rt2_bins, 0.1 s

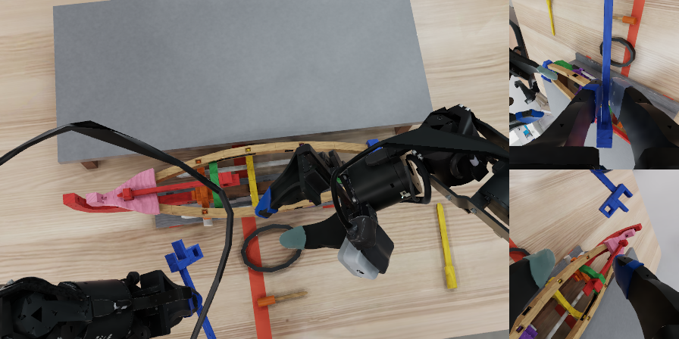R 237 -22 181, -19 86 -47, 46 50 74, 53. L 168 77 171, 4 -67 -74, -4 74 -67, 5. Camera 130 14 824, 26 -3 -97, -12 -99 0

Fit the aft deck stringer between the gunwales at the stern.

0 127 125 126 127 130 125 120 127 131 130 129 128 130 255
